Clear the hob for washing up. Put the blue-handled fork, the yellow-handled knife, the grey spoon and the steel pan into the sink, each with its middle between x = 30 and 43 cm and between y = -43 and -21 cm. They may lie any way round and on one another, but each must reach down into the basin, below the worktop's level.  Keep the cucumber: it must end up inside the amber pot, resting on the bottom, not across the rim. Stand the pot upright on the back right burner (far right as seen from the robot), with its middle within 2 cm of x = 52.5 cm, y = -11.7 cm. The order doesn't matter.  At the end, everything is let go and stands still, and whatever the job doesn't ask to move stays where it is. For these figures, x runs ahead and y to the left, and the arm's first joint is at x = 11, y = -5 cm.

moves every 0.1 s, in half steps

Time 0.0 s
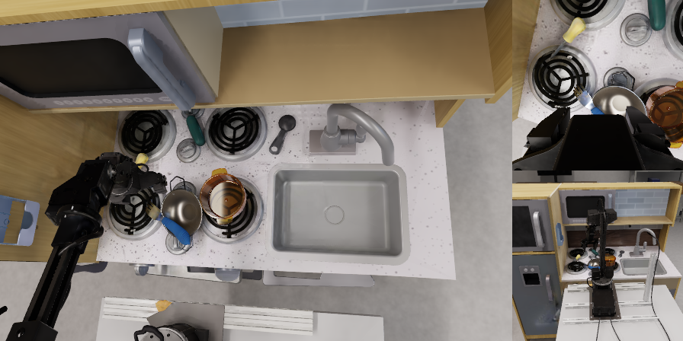C571 R422643287488599508403490478056

R511508477505486493500
R519518454507470489500
R525528437510452481488
R526536433513440472488
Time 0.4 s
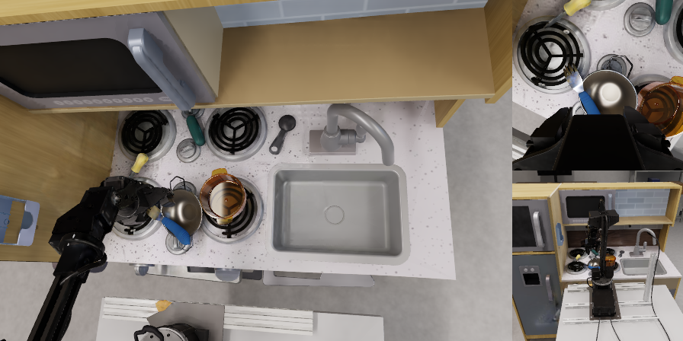C571 R427646279497599513411504454048

R528540430509440471493
R528540432505440471500
R517548456501454478500
R505556477498470486500
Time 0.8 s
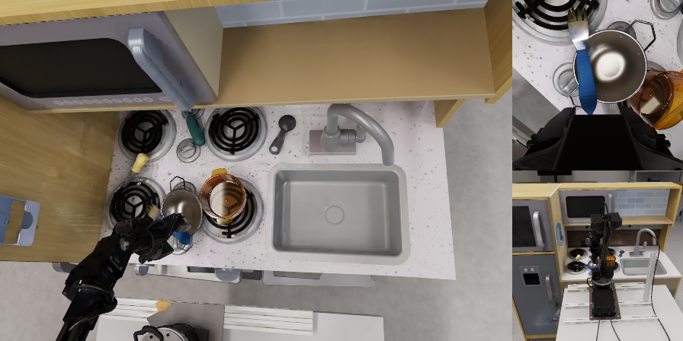C571 R433654269511597520435522428045

R499538490495482493500
R497518490494492499500
R494506497
R494504497
R495504494
R496504496
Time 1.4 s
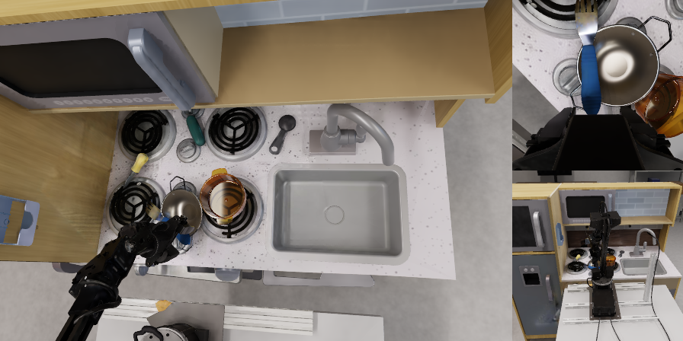C571 R433658268512597519439522424045

R496504498
hold
hold
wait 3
R502508498
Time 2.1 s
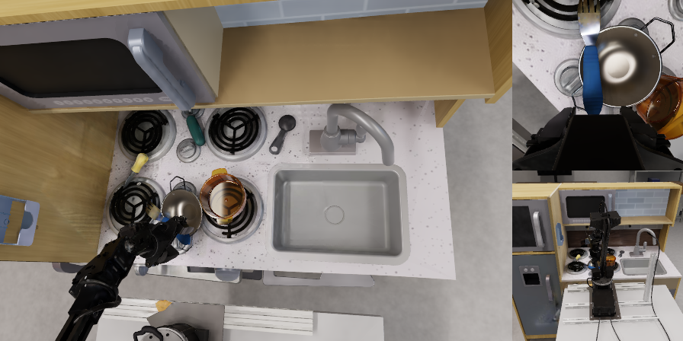C571 R433658268512597519439522424045

R502516498
R504518496
R506518495
R506518497
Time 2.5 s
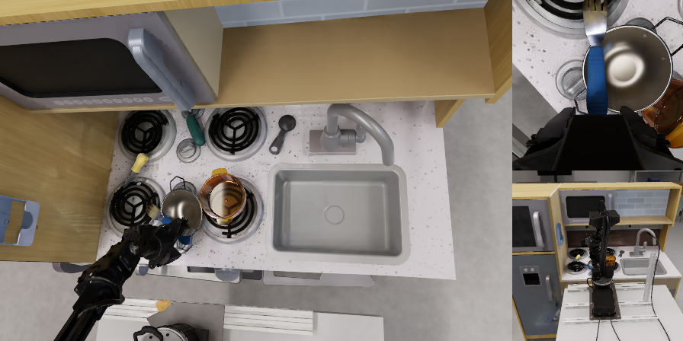C571 R433662268511598519441522422045

R506518501
R506518501
R506518501
R506512499498504498460
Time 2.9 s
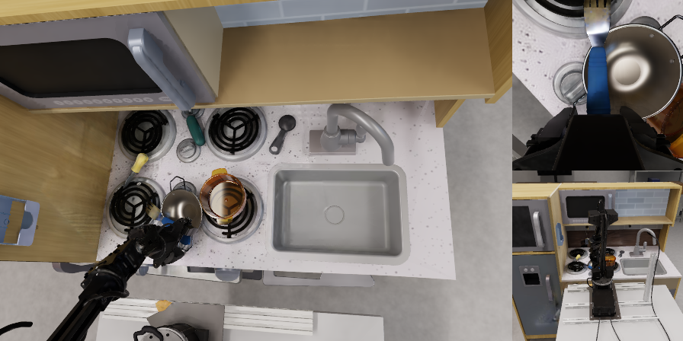C571 R433665268511598519441522422037

R504504500498504498460
R502500502500502500470
R502500502500502500477
R502500500500502500477
R502498502500502500477
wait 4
R500472500502506500490
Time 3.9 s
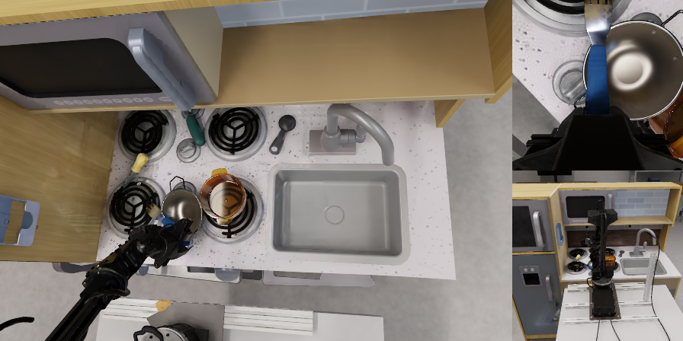C571 R434665267512598517440521423024

R500444500500514500490
R526414501502536500490
R553392510508552499490
R594414509510572499490
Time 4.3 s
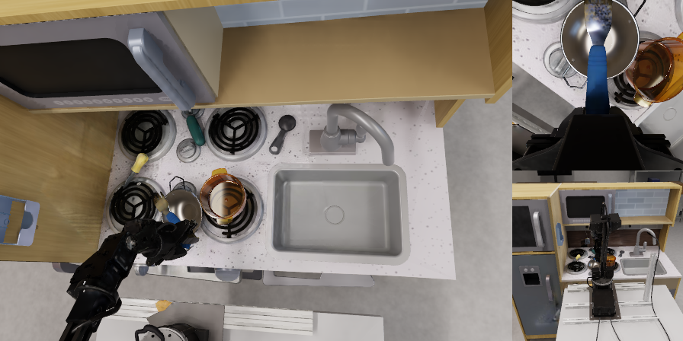C571 R441650266518598511421521442024

R620442506508584501490
R627484500502592502490
R625512502502594500490
R615542505498590500490
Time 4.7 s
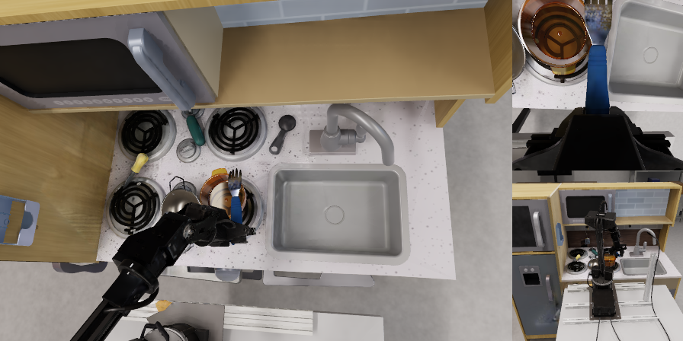C571 R465647267521598501402521502024

R608554514500588500490
R595576519498586502490
R588592526498584500490
R563612523496576502490
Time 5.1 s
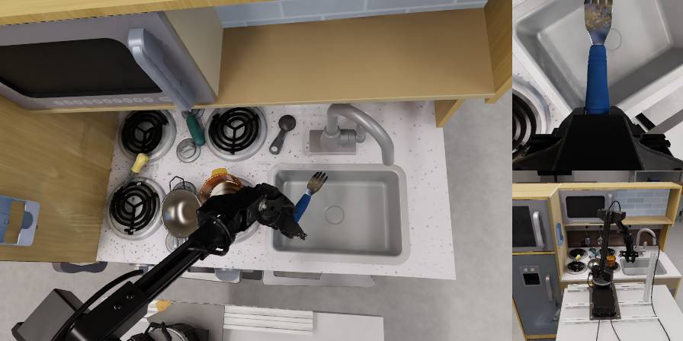C571 R483662272518598489423521561024

R542624519496568502490
R519608508496548502490
R506586503498530500490
R502560502498514500490
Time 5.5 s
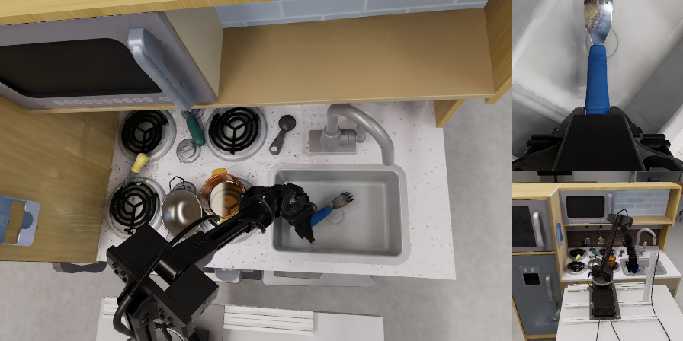C571 R486682274512598482447521582024

R502542502
R502520502500498500514
R502506504502498498512
R502500504502500498510
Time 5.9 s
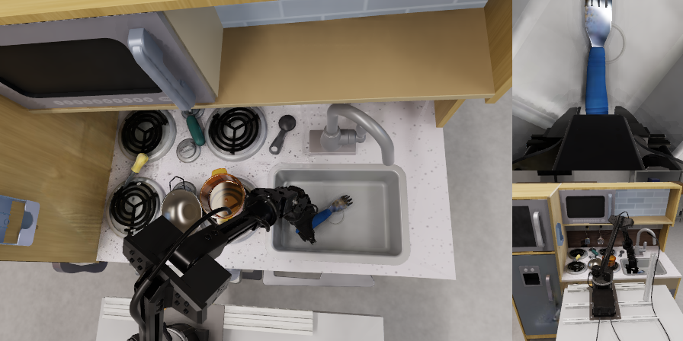C571 R487686274512598482447521582034

R502498504
R502498504
hold
R502498504
hold
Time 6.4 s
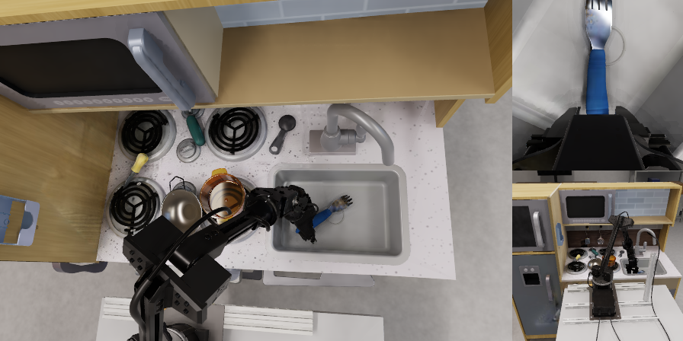C571 R487686274512598483448521582035

hold
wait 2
R500482498
R500460500
R500426500
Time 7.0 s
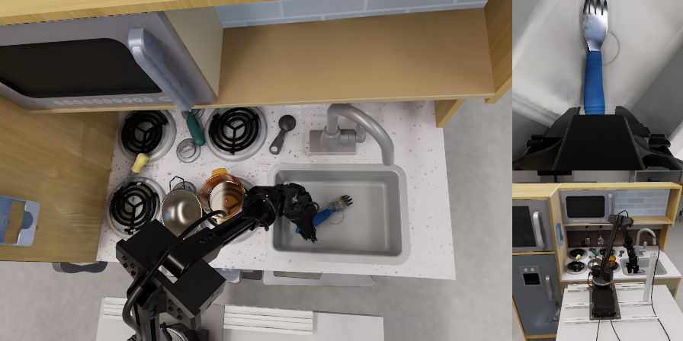C571 R487681274513597482448522582035

R500402500
R487382508506498497500
R473374511508494497500
R440384525510488497500
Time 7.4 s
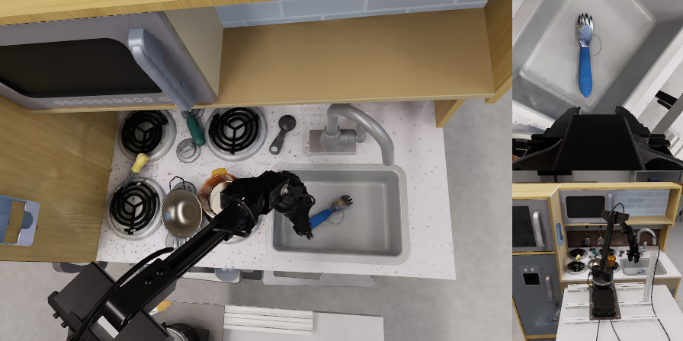C571 R485658275515598484448521582035

R414402538510484497500
R389432547512480499507
R376458546512480499507
R370478545510476501500
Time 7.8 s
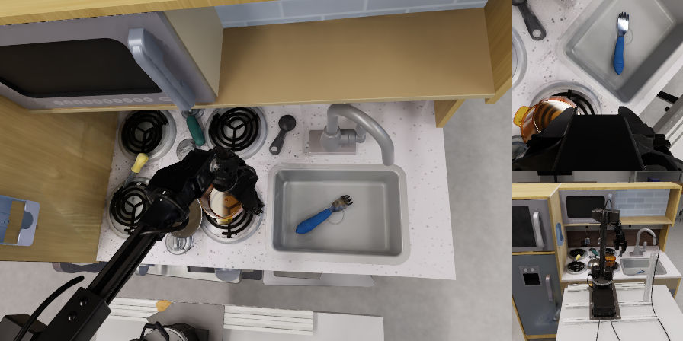C571 R465645284518598494439516578041

R369490547510474503500
R368500545511474505500
R368506545509474505500
R371514547509476507500
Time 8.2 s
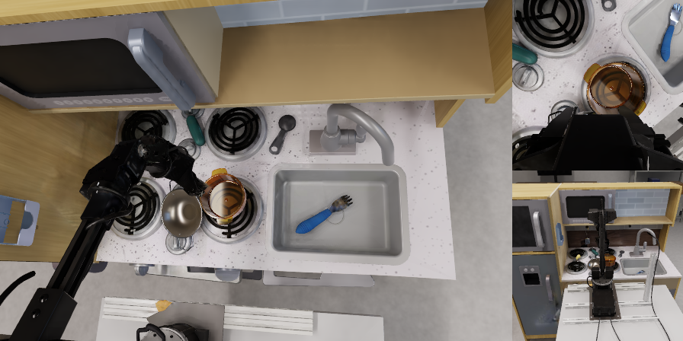C571 R440645293516599503428510569042

R371520547507476507500
R373528547505478507500
R373534547505478507500
R382548542503480506500
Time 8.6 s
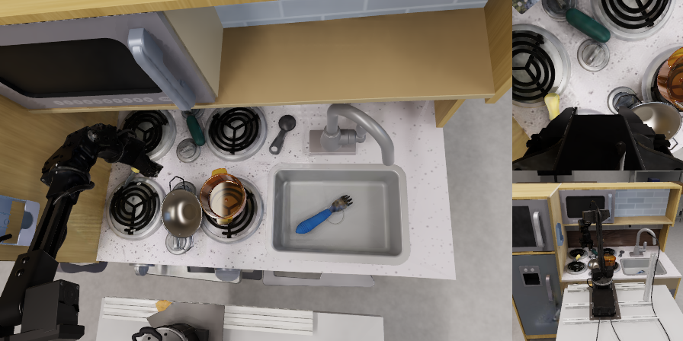C571 R417650303511599510419503559042

R390562539501484506500
R432570524498490504500
R469574512498492502500
R490546501
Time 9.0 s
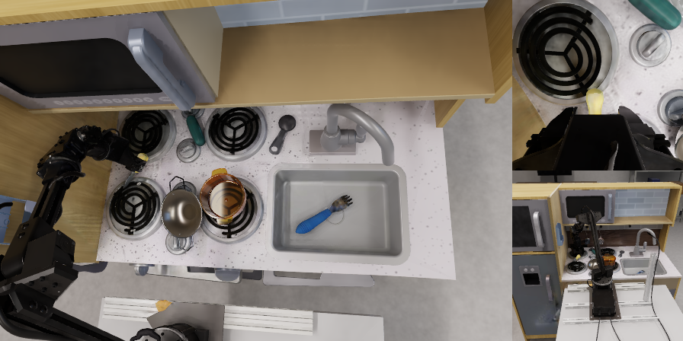C571 R405663308508599512415501553042

R496516498
R498504498
hold
hold
R498514500
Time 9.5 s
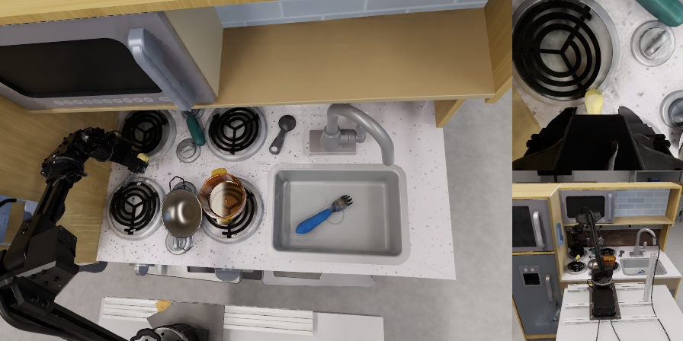C571 R405664309508599512415501552042

R498528502
R498532500
R500532498
R500524500
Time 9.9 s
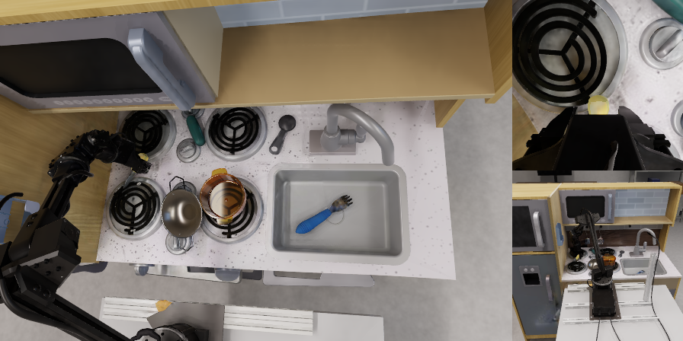C571 R404669309508599512414500552042

R500520500
R502512498498502500460
R502504498498502500460
R502504498498500500473
